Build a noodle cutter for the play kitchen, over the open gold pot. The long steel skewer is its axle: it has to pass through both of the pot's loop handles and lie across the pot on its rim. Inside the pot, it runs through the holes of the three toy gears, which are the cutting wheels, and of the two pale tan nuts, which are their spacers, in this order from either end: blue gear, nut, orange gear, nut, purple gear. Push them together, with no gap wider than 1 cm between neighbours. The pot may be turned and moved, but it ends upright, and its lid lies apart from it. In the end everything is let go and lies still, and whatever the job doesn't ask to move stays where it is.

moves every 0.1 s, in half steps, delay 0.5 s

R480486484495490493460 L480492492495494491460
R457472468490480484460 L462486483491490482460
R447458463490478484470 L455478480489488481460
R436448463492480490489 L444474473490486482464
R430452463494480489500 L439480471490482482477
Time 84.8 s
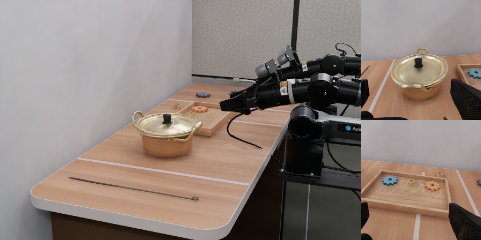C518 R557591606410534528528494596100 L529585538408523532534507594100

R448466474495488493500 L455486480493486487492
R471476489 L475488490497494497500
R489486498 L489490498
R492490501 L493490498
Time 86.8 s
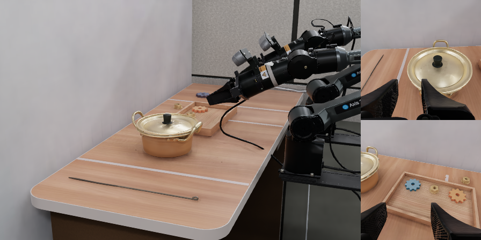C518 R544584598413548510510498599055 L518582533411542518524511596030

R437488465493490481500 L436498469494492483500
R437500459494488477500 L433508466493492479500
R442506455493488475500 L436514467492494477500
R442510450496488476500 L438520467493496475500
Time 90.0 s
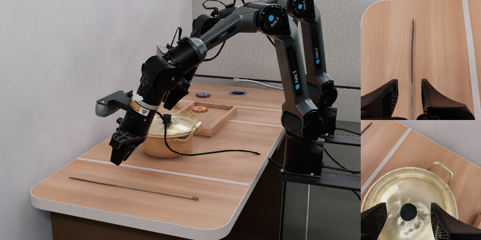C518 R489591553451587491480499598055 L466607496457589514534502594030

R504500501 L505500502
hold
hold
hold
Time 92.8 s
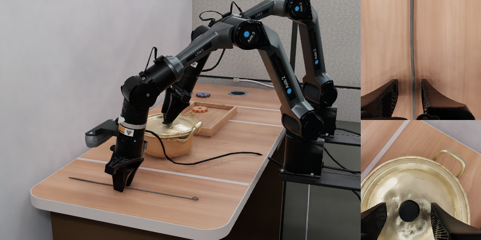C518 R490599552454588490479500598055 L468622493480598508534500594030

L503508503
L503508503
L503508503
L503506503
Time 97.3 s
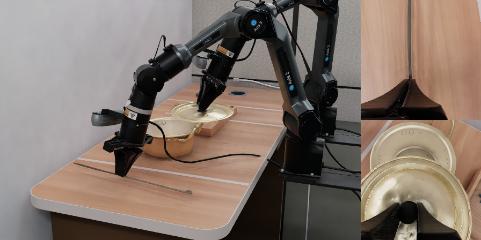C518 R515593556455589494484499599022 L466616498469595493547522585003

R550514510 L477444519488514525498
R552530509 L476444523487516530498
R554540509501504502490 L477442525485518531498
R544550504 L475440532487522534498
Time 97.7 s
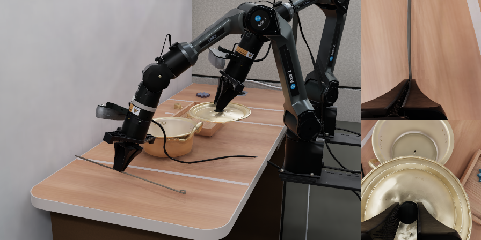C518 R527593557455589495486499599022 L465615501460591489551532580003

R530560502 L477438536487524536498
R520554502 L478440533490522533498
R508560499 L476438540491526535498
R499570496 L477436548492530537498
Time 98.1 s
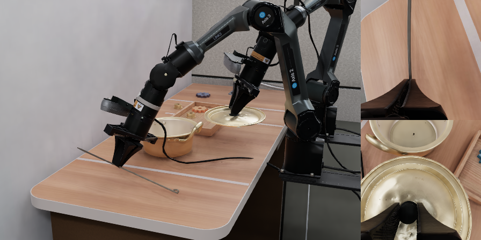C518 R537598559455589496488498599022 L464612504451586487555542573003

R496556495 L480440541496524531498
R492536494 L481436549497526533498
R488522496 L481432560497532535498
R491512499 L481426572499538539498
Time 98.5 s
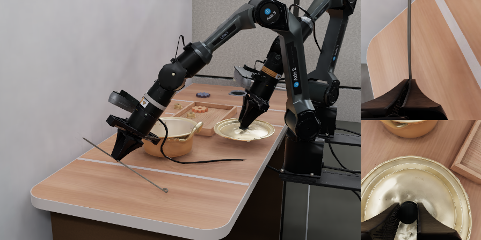C518 R542606560454589497489498599022 L462610507441580488557552563003

R496508501 L480424581501542540498
R500506506 L484420586505542539498
R501506508 L485416590507542538498
R501506508503500497528 L490412593509542537498
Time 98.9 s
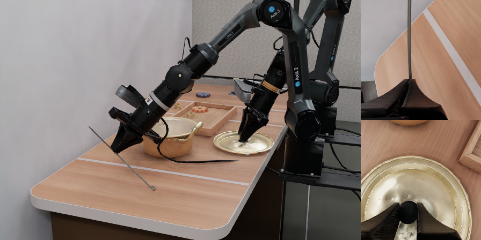C518 R542616559453588496489499599022 L461607514430571496559561553003

R501506508503500497528 L493412596509542537498
R501506508503500497523 L495426570507530527498
R498474511499504498500 L499424568507528527498
R491446518499506498500 L502420573509530526498
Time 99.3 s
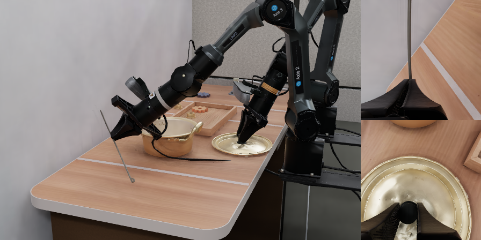C518 R541616558452587494488500599022 L458602525421560512559570540003

R489444512498506501500 L501424563509526525498
R474452528500510500500 L503420569509530526498
R456462545499514498500 L504414573510532528498
R456468543498514501500 L504416564509528526498
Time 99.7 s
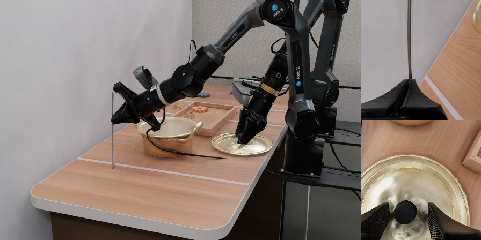C518 R541617559453588495488499599049 L457596537418549530557576531003

R453478546497514499515 L507420563510528524498
R446490553499516498515 L510424560510526522498
R438496560499518496508 L513424561510528522498
R451496542499512498500 L511432549509522518498
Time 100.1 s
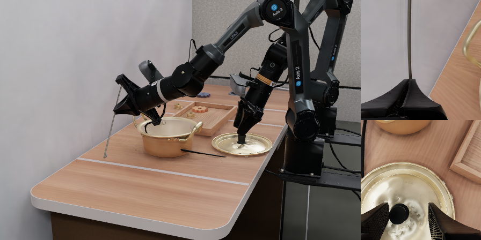C518 R539611563455589498493499600049 L458591547420542543555580526003

R451494541497512499500 L513434550509522518498
R444494545498514501500 L517434554509524518498
R434494555497518499500 L521430559509528518498
R449494541498514501500 L517438547508524516498
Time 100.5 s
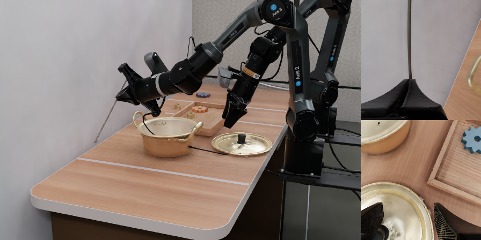C518 R531609572456590501502499600064 L459585555424533556551583521003

R449494541498512501500 L520440546508524516498
R445496549499514498500 L524440551508526516498
R439494555499516496500 L527436554508528516498
R453494542499514498500 L522442545507524514498
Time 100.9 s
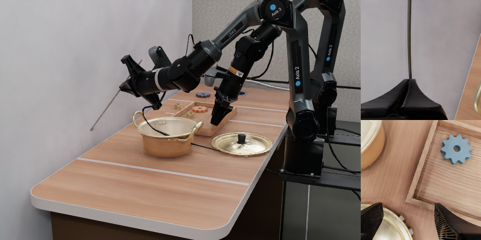C518 R523610580459591505511499599064 L461580563429527565548586518003

R462494537499512498500 L514452529506514511498
R466494531499510498500 L508462516505508507498
R466494531499510498500 L506466511505504507498
R471494527499508498500 L505466509505504507498
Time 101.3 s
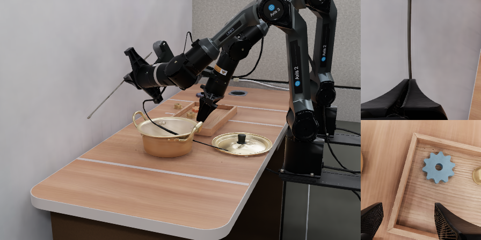C518 R514611588460591508519500598064 L464575569437521574546588514003

R478494521499508498500 L505466509505504507498
R483492517499506498500 L505466509505502507498
R484492514 L503470508504502505498
R484492514498506501500 L504476505
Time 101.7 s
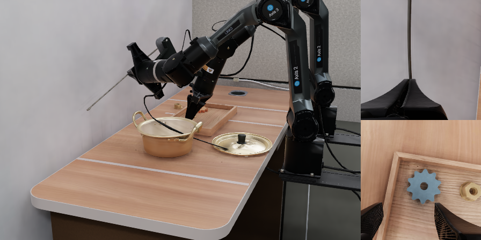C518 R507611594462592511526499597064 L465573573441519579545589512003

R485492512 L503480501
R485492512 L503488501
R488492508500504500500 L500496500
R493492505
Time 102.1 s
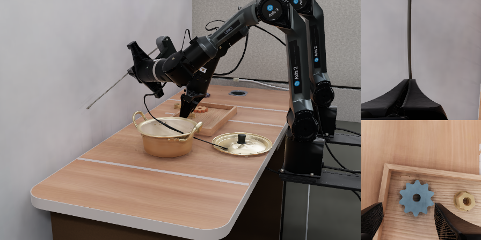C518 R503611597464592512529499596064 L466572574442517580544589512003

R496492501
R496490501
R496490501
R496490501
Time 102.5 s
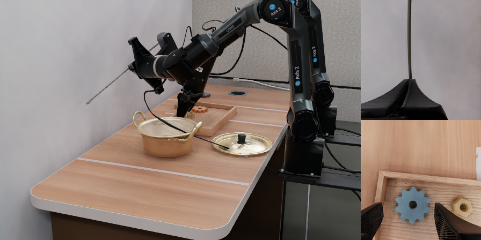C518 R501612599464592513532499595064 L466569574442515580543589513003

R496492501
R498494501
R500496500
hold
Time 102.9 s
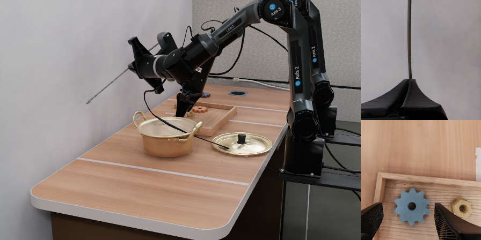C518 R501612600465593513532499595064 L466569574442515580543590513003

hold
R500512500
R501524502
R499532503
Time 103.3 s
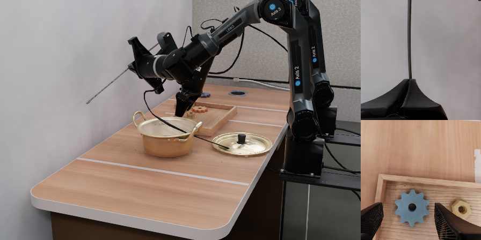C518 R501611600464593513532499595064 L466569574442515580543590513003

R499534503498500501500
R499526503
R499524503
R498524501
R498526501
R500524500
R500522500
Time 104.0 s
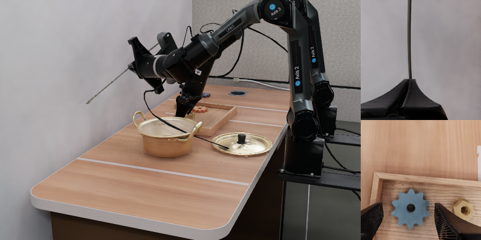C518 R501614600465593513533499594064 L466569574442515580543590513003

R500520500
R498516501
R498512501
R500508500
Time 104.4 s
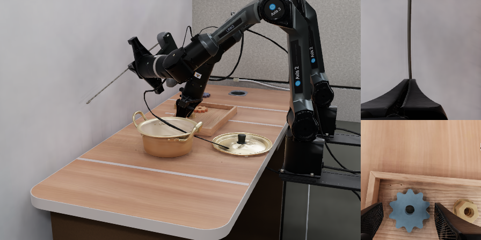C518 R501617600465593513533499594064 L466569574442515580543590513003

R500508500
R500508500
R500506500
R500504500
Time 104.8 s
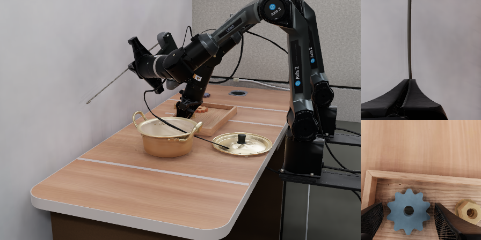C518 R501618600465593513533499594064 L466569574442515580543590513003

hold
hold
hold
R500500500500500500460
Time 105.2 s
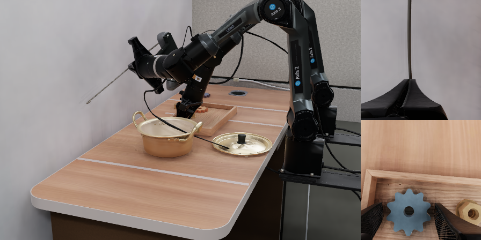C518 R501619600464593513533500594064 L466569574442515580543590513003

R500500500500500500460
R500500500500500500460
R500500500500500500460
R500500500500500500460
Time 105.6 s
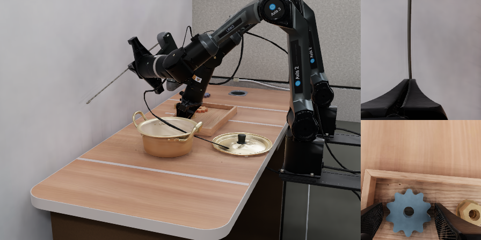C518 R501619600464593513533500594064 L466569574442515580543590513003

R500468500496500501490
R500436500491500505490
R497412499482502510490
R496400495474504517490
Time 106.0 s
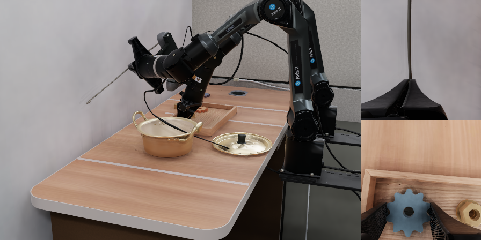C518 R501619600464593513533500594052 L466569574442515580543590513003

R495404493467504522490
R497408491464504523490
R496410489460502525490
R495410487461502527490
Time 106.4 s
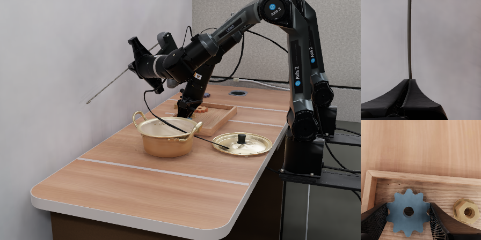C518 R501616601464593511533502594052 L466569574442515580543590513003

R495408487461500527490
R497408484461500527490
R498408484459500527490
R496404482459500529490
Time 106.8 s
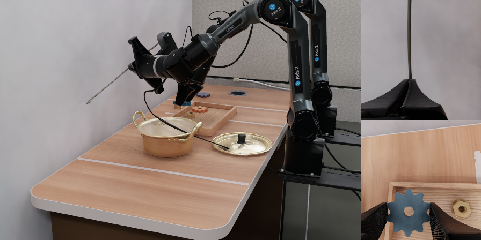C518 R500603601454589497536522591052 L466569574442515580543590513003

R496404482459500529490
R498402482459500529490
R497402480460498531490
R497400480460498531490
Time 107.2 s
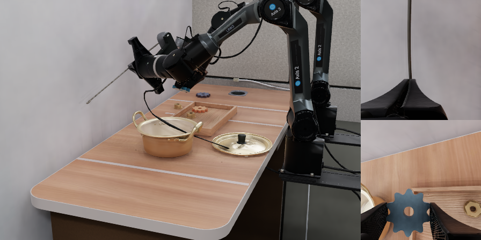C518 R500591601443580480535545582052 L466569574442515580543590513003

R497400480460498531490
R501400478460498531490
R502398480460498531490
R502400482461498533490
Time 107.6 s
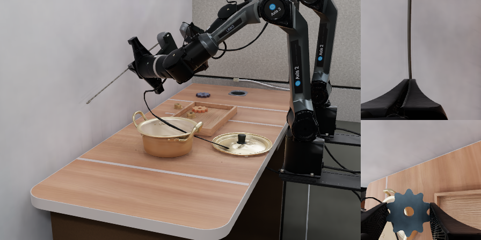C518 R498579601432565467530566568052 L466569574442515580543590513003

R504424482473498524490
R505450483484496516490
R507468485495494510490
R507474485499494509490
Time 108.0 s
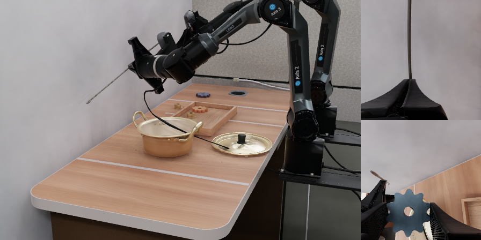C518 R497566600422547458522583551052 L466569574442515580543590513003

R507476485499494509490
R505476485498494507490
R504480488498496507490
R504486492
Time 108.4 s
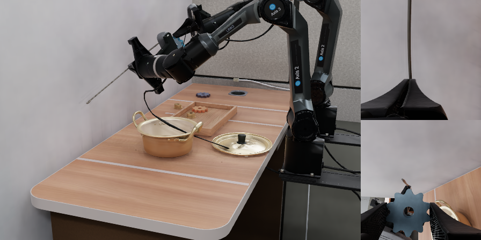C518 R496558600418534454516591539052 L466569574442515580543590513003

R501492496
hold
hold
hold
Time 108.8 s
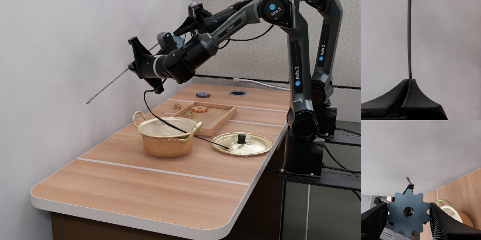C518 R497557599418532453514591538052 L466569574442515580543590513003

R484500508
R468500518
R470500517
R468504518
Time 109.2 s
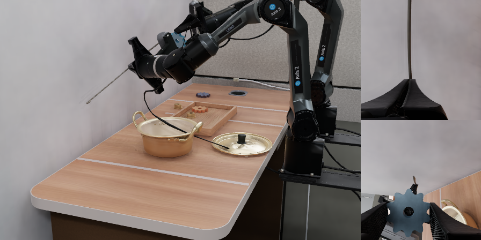C518 R497555598417530452511592538052 L466569574442515580543590513003

R468506518
R466504518
R475506513
R478508510
R479510507
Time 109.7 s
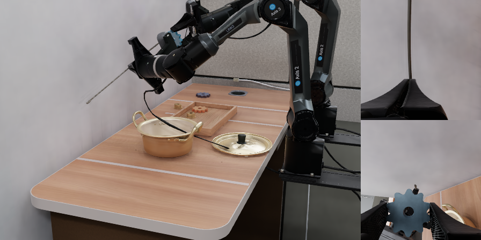C518 R494554600417529453510592539052 L466569574442515580543590513003

R479510505
R479512507
R480512503
R479514501
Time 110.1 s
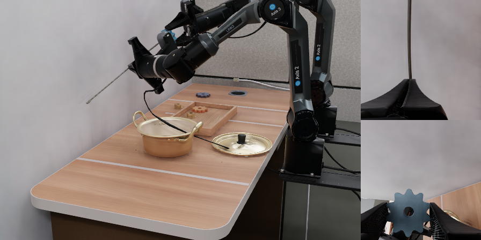C518 R490554602417528453510592538052 L466569574442515580543590513003

R484514502
R487512505
R490512508
R491510510
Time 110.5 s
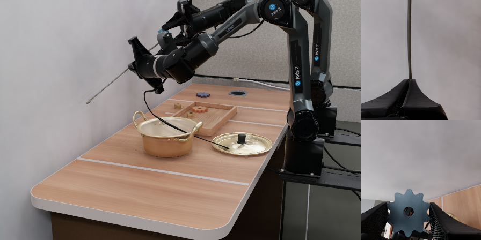C518 R488554603417528452510592538052 L466569574442515580543590513003

R491510510
R491510510
R493510509
R496506506
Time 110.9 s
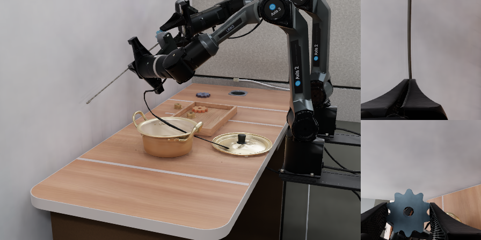C518 R487554601418528451510592537052 L466569574442515580543590513003

R497504503
hold
hold
hold
hold
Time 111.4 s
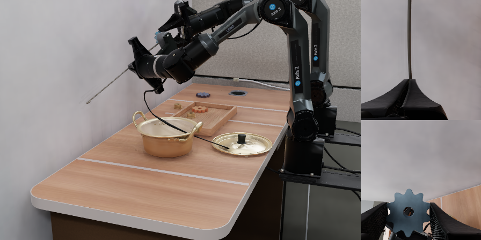C518 R486555602417529452511592538052 L466569574442515580543590513003

R498502494502498499490
R498504488
R498506488
R497506491
R495508493
R493508492
R492510490
R495506493
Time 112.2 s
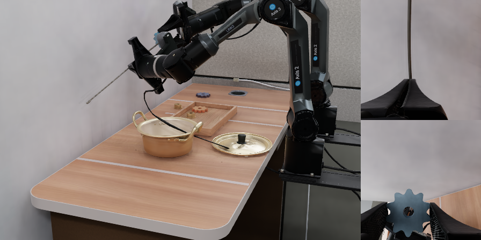C518 R485556602418530452511592538052 L466569574442515580542590513003

R497504497
hold
hold
hold
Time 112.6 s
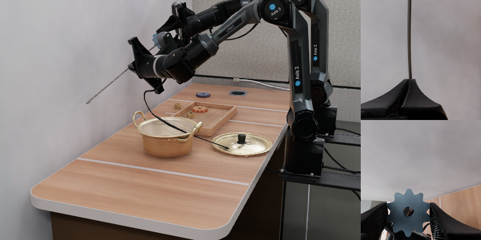C518 R484557600418531452512591539052 L466569574442515580542590513003

hold
hold
hold
hold
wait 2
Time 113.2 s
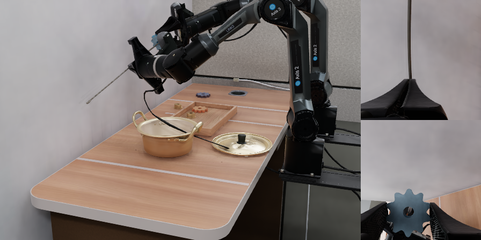C518 R483557600418531452511591539052 L466569574442515580542590513003

R494504489
R487508481
R486510479
R488508483
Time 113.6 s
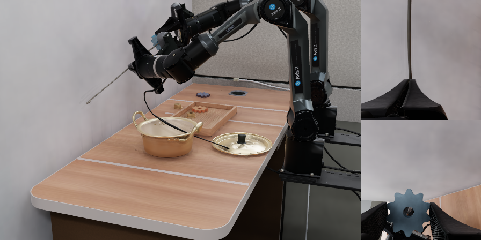C518 R483557600418531452511591539052 L466569574442515580542590513003

R489506487
R489506487
R489506487
R490506489
R492504490
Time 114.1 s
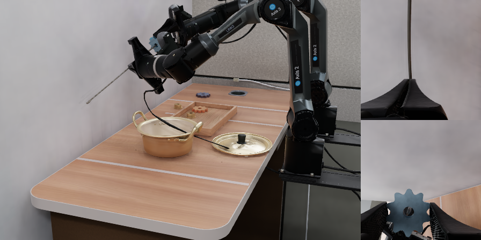C518 R482558597418531452511591539052 L466569574442515580542590513003

R493504492
R496500495
hold
hold
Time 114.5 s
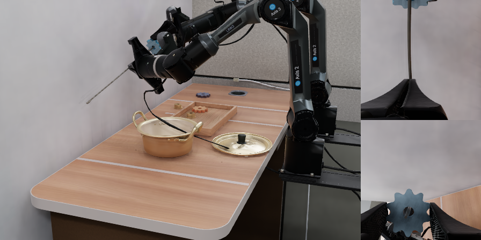C518 R480559595418531452512591539052 L466569574442515580542590513003

hold
R500498500498500501518
R500500500498500501518
R500500500500500500514
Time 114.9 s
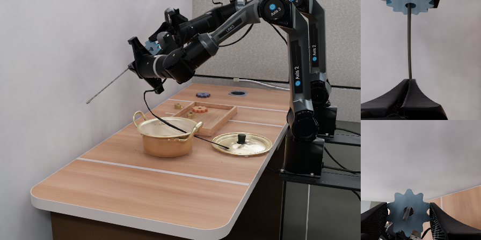C518 R479560593418531452512591539052 L466569574442515580542590513003

hold
hold
hold
R530504500504498499500
